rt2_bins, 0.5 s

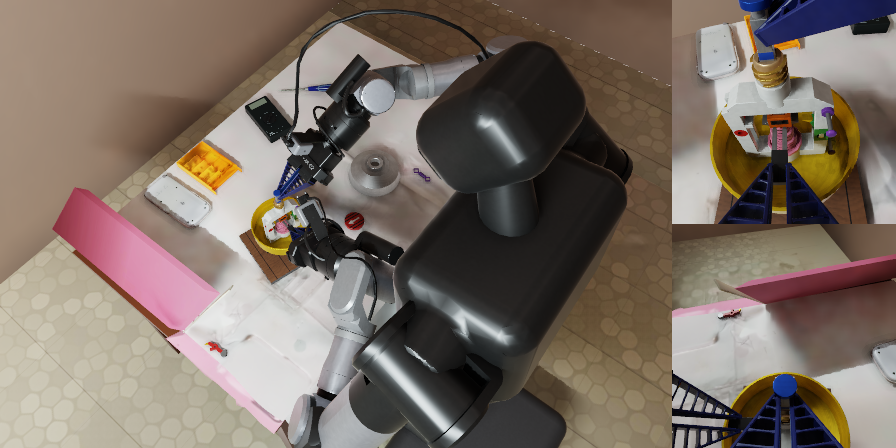R 440 3 209, 22 84 -50, 97 -24 2, 8. L 391 22 132, 85 -17 -50, -25 -97 -8, 11. Camera -42 415 1153, 32 -39 -86, -78 -62 -1

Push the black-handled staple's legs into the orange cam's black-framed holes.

0 128 128 128 128 128 128 255 133 127 128 128 128 128 255
